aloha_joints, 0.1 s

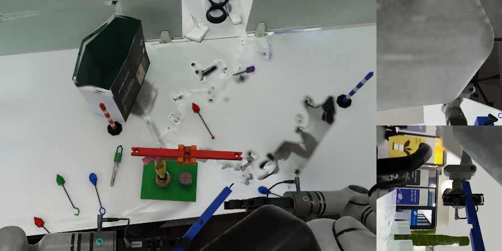R joints -28 112 -105 -57 137 98 -239, 160 -97 233, 51 83 24, -17 -18 97, 28. L joints -36 -82 134 69 35 87 25, 156 41 267, -50 -83 -23, 15 18 -97, 14. Camera 124 49 1017, 30 -20 -93, -57 -82 0
[-0.627, -1.425, 2.340, 1.206, 0.613, 1.516, 0.437, 0.21, -0.489, 1.952, -1.826, -0.996, 2.387, 1.714, -4.164, 0.44]

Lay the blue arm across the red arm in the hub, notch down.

[-0.610, -1.348, 2.291, 1.355, 0.565, 1.428, 0.344, 0.00, -0.493, 1.919, -1.816, -0.952, 2.396, 1.773, -4.189, 0.45]
